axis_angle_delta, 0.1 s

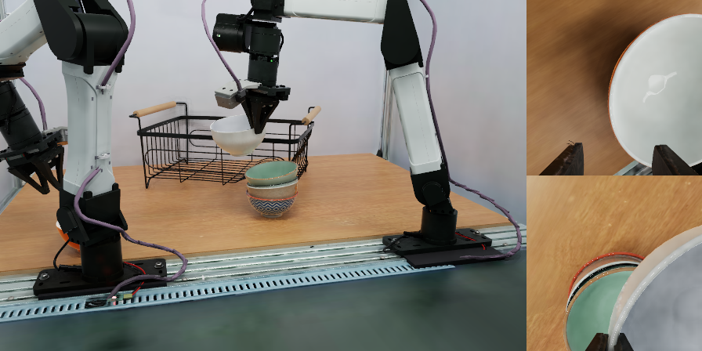R 181 6 210, 6 8 -99, 83 55 10, 4. L 169 399 120, 7 -34 -94, -48 -83 27, 33. Camera -742 226 371, 94 -24 -26, -24 -97 0

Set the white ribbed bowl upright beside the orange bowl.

right position: -2.7 6.6 -2.2; rotation: 0.16 0.28 0.95 20.4; gripper: 0.0
left gripper: 3.3
